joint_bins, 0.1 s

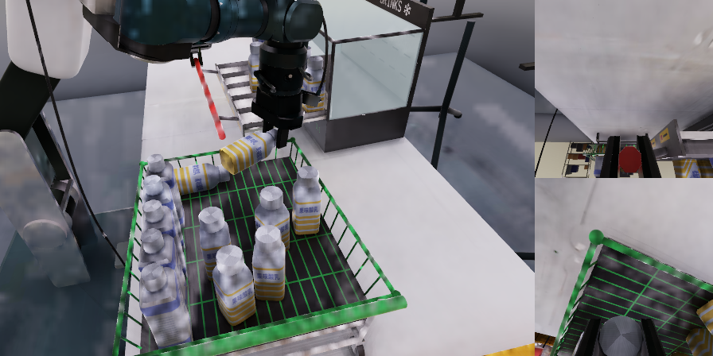R joints -60 -71 50 -96 -76 84 -77, 337 -317 150, -13 -6 -99, 44 -90 0, 36. L joints -1 56 -5 -124 77 67 -26, 204 201 130, 3 -57 -82, 100 6 0, 15. Camera 195 -957 575, 15 76 -63, 98 -21 -3

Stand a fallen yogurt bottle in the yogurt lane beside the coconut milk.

143 109 118 104 129 103 139 0 128 128 128 128 128 128 128 0
